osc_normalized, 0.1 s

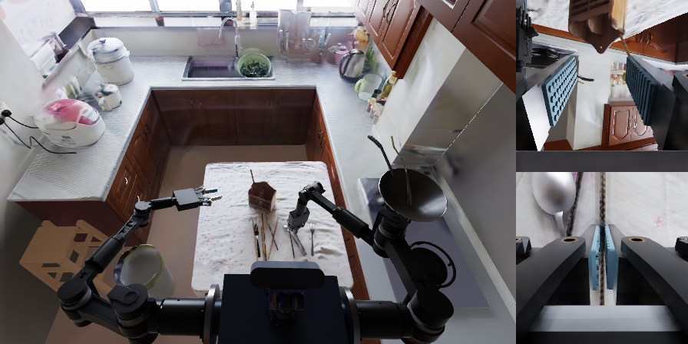R 504 -141 16, -1 0 -100, 37 -93 0, 4. L 580 271 259, 45 -82 -37, 86 51 -8, 42. Camera -127 60 1338, 62 1 -79, 1 -100 0

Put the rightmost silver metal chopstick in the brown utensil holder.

[0.003, -0.002, 0.031, 0.000, 0.000, 0.000, 1.00, 0.000, 0.000, 0.000, 0.000, 0.000, 0.000, -0.07]
